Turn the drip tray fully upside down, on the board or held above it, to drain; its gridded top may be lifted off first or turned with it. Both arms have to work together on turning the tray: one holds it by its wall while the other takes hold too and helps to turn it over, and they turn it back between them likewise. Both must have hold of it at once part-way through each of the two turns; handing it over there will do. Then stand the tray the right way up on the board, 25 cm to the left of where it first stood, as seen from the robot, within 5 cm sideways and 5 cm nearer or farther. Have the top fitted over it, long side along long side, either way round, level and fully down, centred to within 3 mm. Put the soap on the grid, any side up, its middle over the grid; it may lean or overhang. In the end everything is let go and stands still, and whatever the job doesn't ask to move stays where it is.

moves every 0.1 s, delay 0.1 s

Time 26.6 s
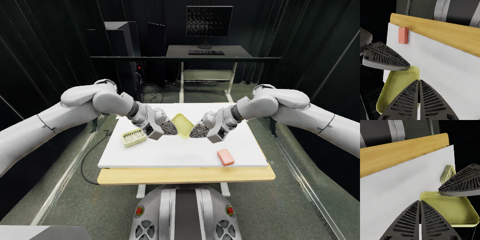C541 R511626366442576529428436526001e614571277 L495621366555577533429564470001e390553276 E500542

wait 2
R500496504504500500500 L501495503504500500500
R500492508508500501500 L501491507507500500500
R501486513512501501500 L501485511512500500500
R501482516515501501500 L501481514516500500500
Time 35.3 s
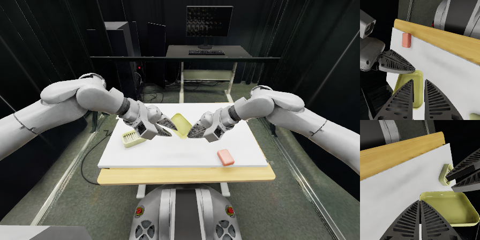C541 R508627367441575529433434535000e608577276 L491612359556576533431565469027e386549269 E500542

R476504511488514510500 L471502499490488495500
R476504511489514510500 L472514504488486495500
R477505509488514510500e484510502 L472515511489485494500
R478506508487514510500e484508503 L474514512489485493500e500509493
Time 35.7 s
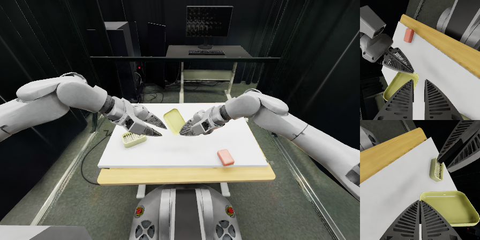C541 R498628371436572528451434557000e600583278 L480612360557576532443564449027e382543263 E500542

R480503514489514510500 L475515512488485494540e502513495
R479502513489514510500 L478517509487486493540
R478504510488514510500 L477514511488485493540
R478504511488514510500 L476514513489485493540
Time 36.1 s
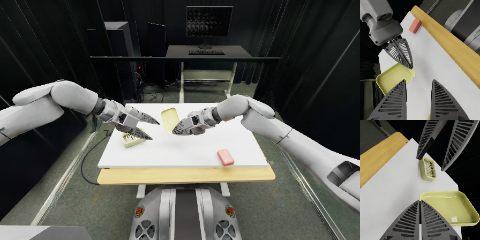C541 R490630375432568529472440575000e592587278 L470617365557575532462559429070e382545262 E500542

R479503512488515510500 L476514512489485493537
R480503511488515510500 L476513512488485493520
R479504510488514510500 L476513511488486493507
R479505511488514510500 L477512513489486493500
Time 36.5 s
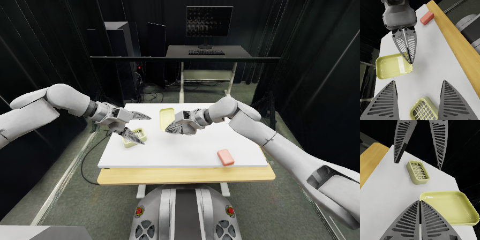C541 R481631379429564531495452588000e582590278 L459623370558575532484549414112e383547262 E500542

R479504511488514510500 L478511513489485493500
R479505510488514510500 L479511512489485493500e501498506
R479505511488515510500 L479510510489486493500e501496507
R478506511488515510500 L475507513490485494500
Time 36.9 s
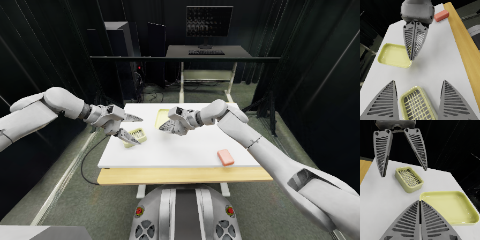C541 R472632383427559534519469593000e571593277 L451629374559574532508535406113e384549263 E500542

R478507510488514510500 L478507511489485494500
R479508509487514510500 L481509508489486493500
R484514506488513509500 L484507507490487493500
R489518503490511507500 L487506504491488494500e500495505
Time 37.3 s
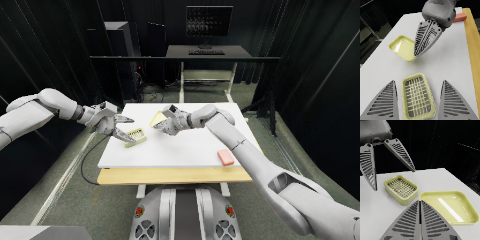C541 R463635387426555539540488591000e559594276 L441632378559574533530519406113e384549265 E500542

R494519502492509506500 L490503503493491496500e499493505
R498516501495505504500 L487501505495493498500
R500514499497503502500 L492500505496494497500
R502511501498502501500 L496501502496495497500
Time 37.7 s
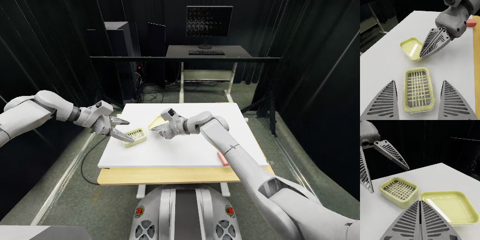C541 R460641388426554541548499587000e552594273 L436634379559573534542508410113e385548267 E500542

R502509501 L498501501497496498500
R503507502499502501500 L499500501498497498500
R503505502 L498500502498498498500e499493503
R502506500499502501500 L498500502498497498500e499492504
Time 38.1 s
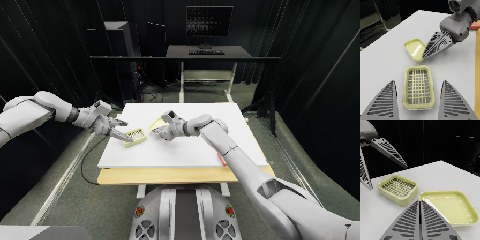C541 R460644388426554541550501587000e552594273 L435636379559573533547503412113e385548267 E500542

R502507501 L494495506500497499500
R502506501 L496498503499498499500
R503504501 L498499501
R503502501 L502499500
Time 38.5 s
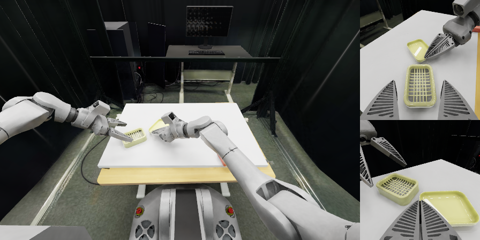C541 R460646388426553541550502586000e551594272 L433636380559573534550501413113e385547268 E500542

R503502501 L502499500
R503501502 L502499500
R503501502 L502499500
R502501501 L502499499
hold
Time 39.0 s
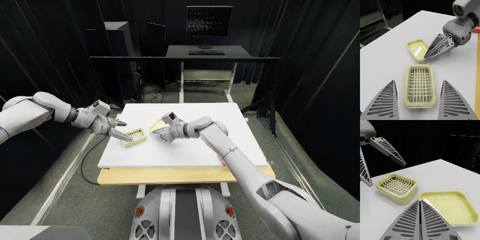C541 R461646388426553542551502586000e551594272 L433636380559573534550500413113e385547269 E500542

hold
hold
hold
R500500500499501500528 L505506502
R500500500499501500528 L509512505
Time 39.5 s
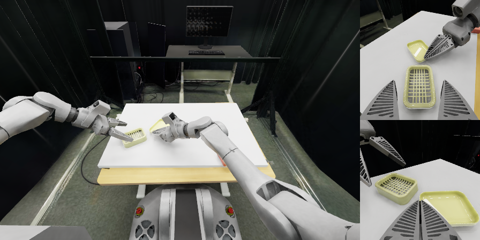C541 R461646388427553542551503586006e551594272 L434636380560573534550500413113e385547269 E500542

R499500499500500500516 L511517508500499501500
L511517510
R503487498 L511517510
R506476496 L511517511
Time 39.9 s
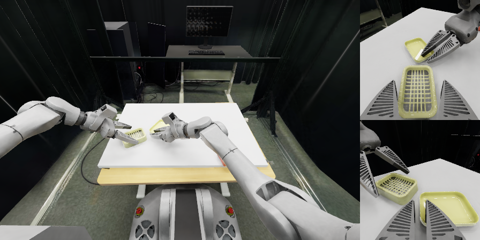C541 R461645388427553542551503586027e552594272 L439643381559573533550499413113e387551271 E500542

R515474493499497498500 L507508508502500500495
R523476490499495497500 L503501505502500500495
R520482497501497497500 L500500503501500500492
R523489495500494496500 L500500501500500500492
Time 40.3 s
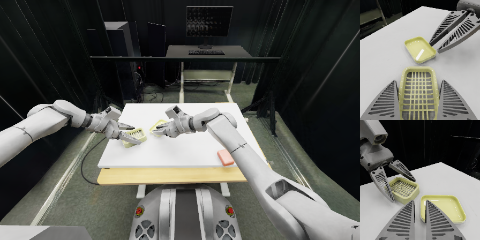C541 R467635385426555539548502588027e557595273 L441646384559573534550500414106e389554273 E500542

R530492491499490495500 L499500501500500501492
R523494497500494496500 L500500501500500501492
R523496498501494496540 L499500501500500501492
R528496492500490495540 L499500501500500500492
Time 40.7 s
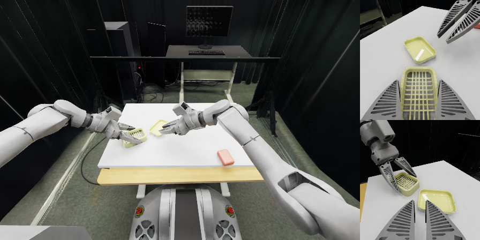C541 R476633382425559531539501592036e566593277 L441646384559573534550500413098e389554274 E500542

R535495492501488493540 L499500501500500500495
R536496492501489493540 L500500500500500500506
R535497492500490494529 L500494500e497493499
R535499490500490495512e535483513 L500489500e495490498
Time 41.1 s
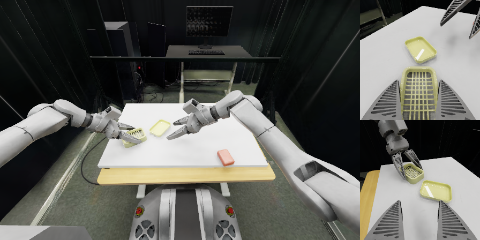C541 R489632378426565519524498597095e577589282 L441646384559573534550500413097e389553274 E500542

R535499490500490495500e538481511 L498481502
R540500494501492494500 L499478501
R538499492501492494500 L502478502501497500500
R535501489500492495500e529482504 L505481503500494500500
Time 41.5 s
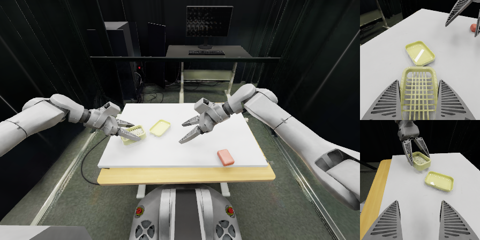C541 R502632373429570509511498599102e589583286 L442639384559573535551500414097e387550273 E500542

R534501489500492496500e531480504 L507491500499493500500
R540500494501493495500 L508496500499492500500
R538501490500494495500 L508500499499491500500
R535502488500494496500 L509502498499491500500
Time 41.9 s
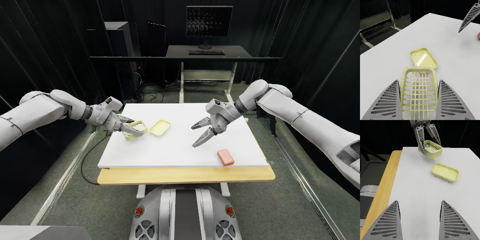C541 R516632368432574501500498600102e600577287 L444634386554573542560501420097e385549269 E500542

R534502487500493497500e525481498 L510504498499492500500
R534502488500494497500e526478498 L511504498499492499500
R540500494502495495500 L511503499499491499500
R537501491501495496500 L512504499499491499500
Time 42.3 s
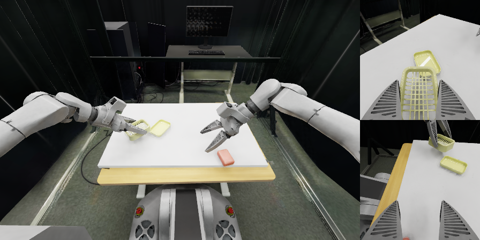C541 R529633363436576495490498600102e608571285 L447634388548573548570501428097e386551267 E500542

R534504487499495497500 L513504499499492499500
R534504486499495497500e519481495 L512503498499492499500
R522501493500497498500e515482498 L508502498499495499500
R522497500502498498500 L508503497499496499500
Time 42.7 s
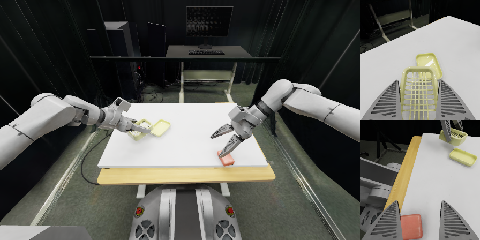C541 R541635357439579489483500599102e614566283 L450634388543573554578501437097e387557265 E500542

R522499496501497498500 L507502500499495499500
R522502492500496498500 L509502499499495499500
R513500496 L506501499
R511498499501499498500 L506501498499498499500
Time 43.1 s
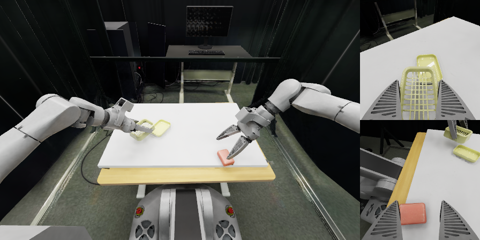C541 R548636355441580488479500598102e618562282 L452634389539573556581501442097e389560265 E500542

R511500496500498498500e508487500 L504501499500497500500
R511501495e508485501 L505500499
R511494505 L505502497499498499500
R509497503501499499500 L503502498
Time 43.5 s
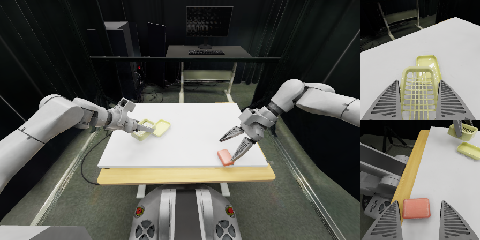C541 R552636353443581486477500597102e620558282 L453634389537573558583501445097e390563265 E500542

R507500499 L504501499
R506500498e505490500 L503501499500499499500
R507501497e506489500 L503500499500498499500
R508495505502499499500 L503501498
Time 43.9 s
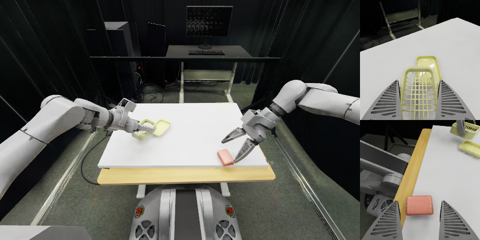C541 R554637351443581485476501597102e621556282 L454634390536573558584501446097e391564265 E500542

R505498502 L503501498e498495502
R503500499 L502501499e497494502
R502501499 L498498502
R502501499
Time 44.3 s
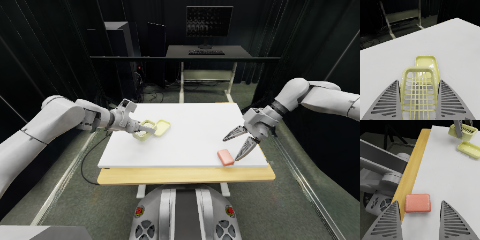C541 R555636353444581486476500597102e622555282 L455635389536573558585500447097e391564265 E500542

R502501499
R502501499
hold
hold
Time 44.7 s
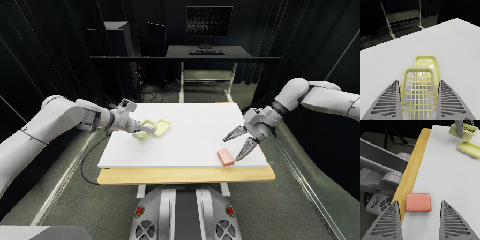C541 R556636352444582485475500597102e622555282 L455635389536573558585500447097e391564265 E500542

hold
hold
R497505498 L508501506500499502500
R494510495500499500500 L515501512499499503500
R490514494 L523499518499499504500
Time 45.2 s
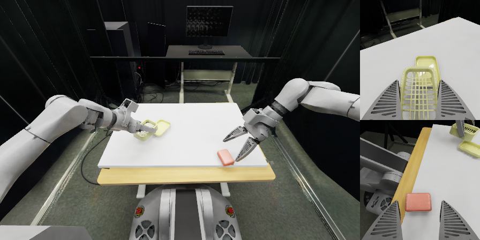C541 R556637352444582485475500597102e622555282 L457636390535574558585501447097e392564268 E500542

R488517494500499501500 L525496524500499505500
R488518495 L529495525500500505500e522501537
R489518496e499499502 L528495526501499505500e523497537
R493511497500500500495e501494502 L525494524501499504500
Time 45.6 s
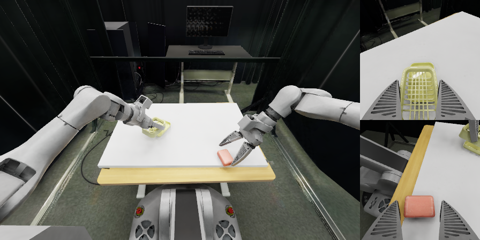C541 R552644349444582484474501596102e621557282 L467637398528577557585507448097e401567281 E500542

R497495507502500501495 L524497521500500503500
R498495505501500501493 L516501514
R499498502500501500493 L509504508500499501500
R499499500500501500493 L503508504
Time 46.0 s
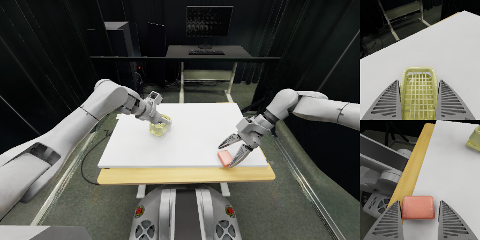C541 R551645350444582484473500596093e621556283 L475638405525578557585510449097e408566290 E500542

R499499500500500500493 L502509501e497492504
R499500501500500500493e502492502 L497505500e492489502
R499500500500500500493e503491503 L488499503
R501494507502500501493 L490500500
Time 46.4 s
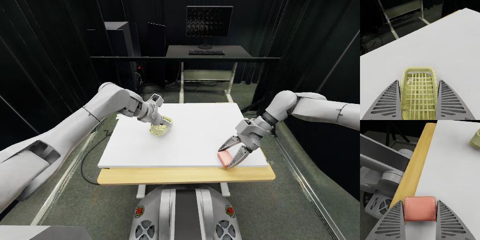C541 R551646349445582484473501596082e621555283 L475640405525578557586510449097e407564291 E500542

R500499500500500501495 L494501497
R500492497499500500495 L497504496500501496500
R499483498500500500507 L499506497501501493500e486495489
R501486500 L498507497501500495500e489495492
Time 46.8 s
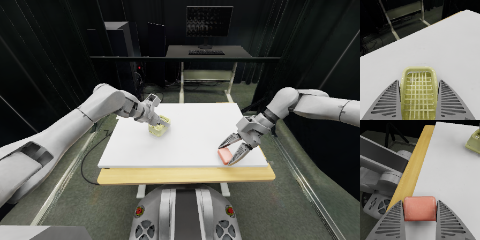C541 R550643349444581484473500596082e622553283 L472641405527577558586508449097e404563290 E500542

R501487501 L496506498500500497500
R501487500e504487502 L499505498500500497500
R501487501e504486502 L500505497500500497500
R501487505 L500505497
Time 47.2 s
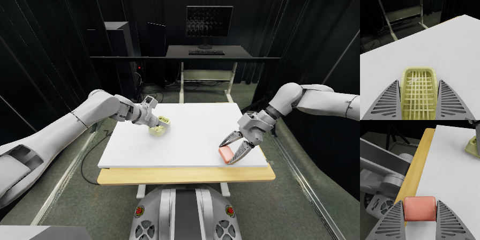C541 R551638349444581484473500596082e623550283 L472642405531575559586504449097e401562287 E500542

R500491503 L500504497499500498500
R501495500 L500503497
R501495499 L500503498500500498500
R500494499 L501503498
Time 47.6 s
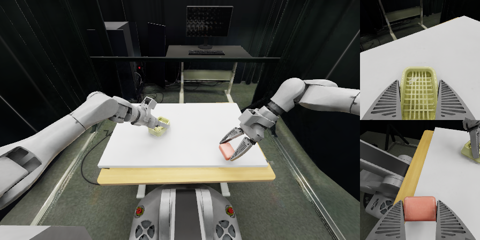C541 R551635350444582485473499596082e624548283 L472643405533574559586502449097e401562286 E500542

R500494500 L500503497500500498500
R500495500e502489502 L500502498
R500497500e502490502 L500502498
R500494506
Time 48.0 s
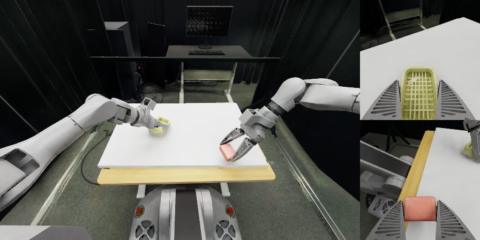C541 R551634348444582484473501596082e625546283 L472643405534573559586501449097e400562285 E500542

R499497503
R500498501
hold
hold
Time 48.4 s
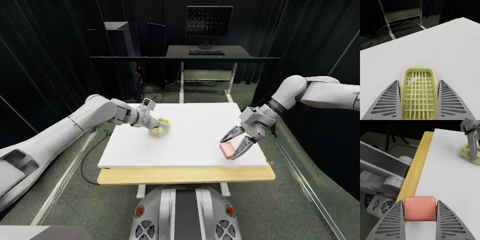C541 R551633350444582485473500596082e625545283 L472644404534573559586500449097e400563285 E500542

hold
hold
R492500505500503500500 L500501501
R484500511500505500500 L500502501
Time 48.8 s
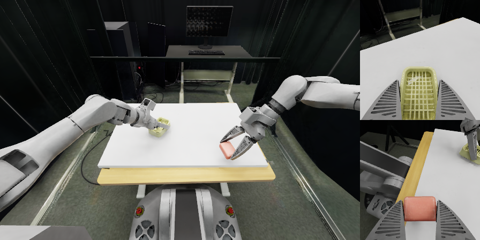C541 R550633350444581486474499597082e625545284 L472644404534573559586500449097e400563285 E500542

R475500514499507500500 L500504500
R470499517499508500500 L501504499
R469498519500508499500 L501505499
R469498520500508499500 L501506499
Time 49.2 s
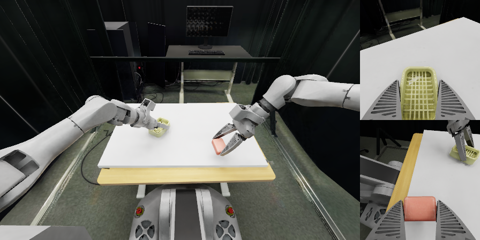C541 R541633356443581491485500599082e623546287 L471644405534573559586501450097e400563285 E500542

R468498519500509500500 L501504499500501500520
R468498519500509500500 L501502499500501500520
R469499518500508500500 L499501500500500500512
R468499518500508500500
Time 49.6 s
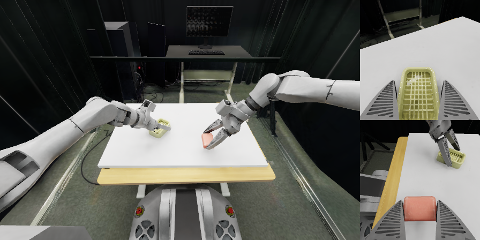C541 R528632364442581499498500600082e618547293 L472645404535573559586500449115e400563285 E500542

R468499518500509500500 L498490497
R468500517500509500500 L496478495
R469501515500508499500 L492472490
R470502513499508499500 L487471485
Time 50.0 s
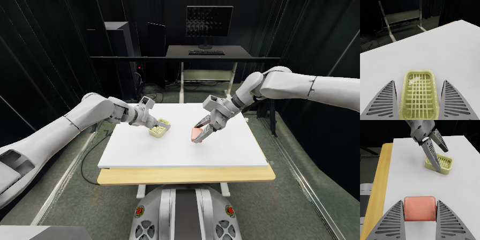C541 R516632373442581507511499599082e612548299 L471639403535572559586500449116e398561283 E500542

R480501508499505500500 L490482488
R480502509499506500500e484512508 L484490485
R474502515500509500500e478514511 L478489480
R469506512499509499500 L473492477
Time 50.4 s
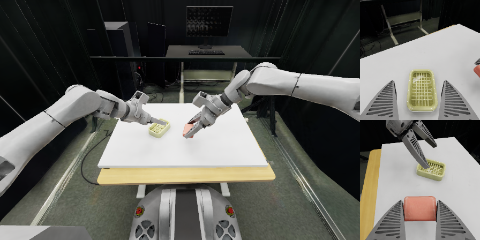C541 R506631379443581514522499598082e605551303 L465630399535572560586500449116e393557278 E500542

R469505513499509499500 L474497475
R468502515499509500500 L475497476
R468504514499509500500 L475498477
R470504513499509500500 L485501484
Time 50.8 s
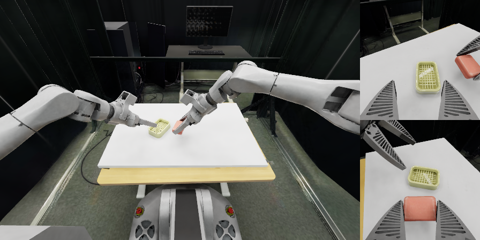C541 R494631387446581522536499593082e594555308 L454626391535572560586501449116e386551269 E500542

R474504509499507500500 L496504492
R479503507499505500500 L503501497
R488502502499503500500e483508501 L503499499
R490502501499503500500e485508500 L503499499
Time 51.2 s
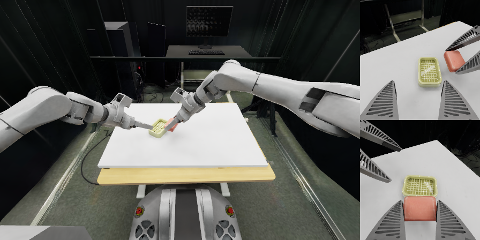C541 R485631392448581527544499590082e584558311 L451627388534573559586501449116e384549265 E500542

R491506501499503499500 L503499499
R490504502499503499500 L502499499
R491502502
R493502501499502500500
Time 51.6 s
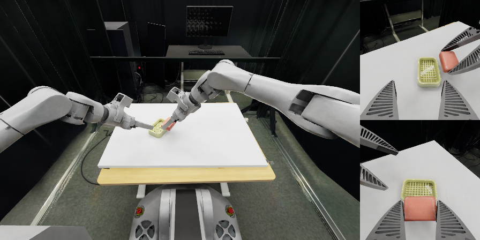C541 R481632394450581529548499588082e579560312 L452627388535573559586500449116e384549265 E500542

R495501501
R495502500499502500500
R495502500
R495502500
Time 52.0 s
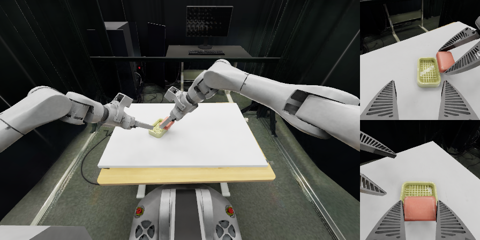C541 R479632395450581530550499586082e576560312 L452627388535573559586500449116e384549265 E500542

R497502500500501500500
hold
R499501497
R499501497
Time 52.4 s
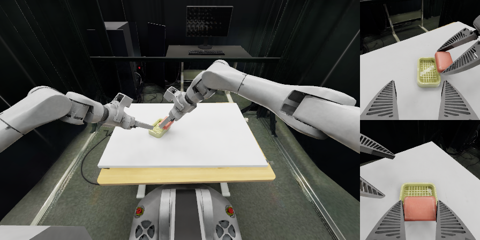C541 R478632396450581531551499586082e574561312 L452627388535573559586500449116e384549265 E500542

R499501498
R499500498
hold
hold
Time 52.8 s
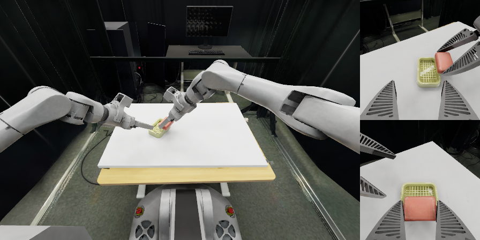C541 R478632395450581530551499586082e574561312 L452627388535573559586500449116e384549265 E500542

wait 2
R493501504
R486502508
R478502513
R474501516
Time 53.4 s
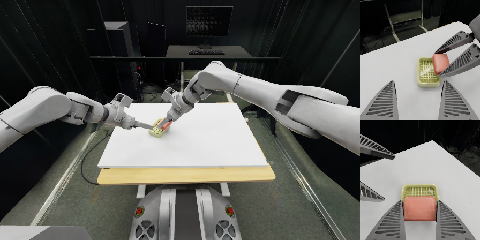C541 R475634396451582530552500586082e570560313 L452627388535573559586500449116e384549265 E500542

R478504513500499500500
R483507510
R491509507
R496511504
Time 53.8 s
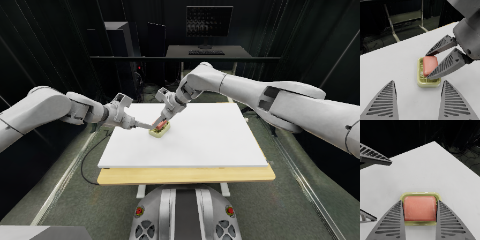C541 R467637400451582529551501586082e560559314 L452627388535573559586500449116e384549265 E500542

R499510502
R500509500
R500505501500500500514
R500502501500500500511
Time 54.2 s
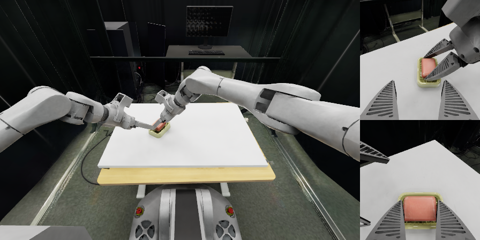C541 R467640401451582529551501586084e559560313 L452627388535573559586500449116e384549265 E500542

R500501501501500500506
hold
hold
hold
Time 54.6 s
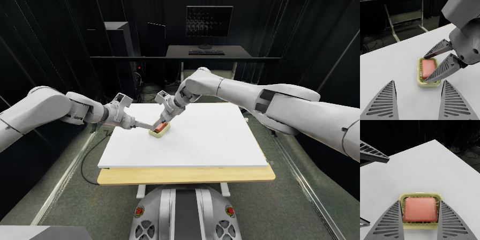C541 R467641401450582529551501586091e559560313 L452627388535573559586500449116e384549265 E500542

R501492501
R501485501
R505474498
R509466496
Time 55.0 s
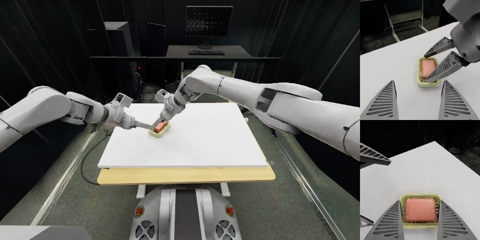C541 R467637400450582529551501586092e560559314 L452627388535573559586500449116e384549265 E500542

R517464493
R522464491
R525464489
R525464489
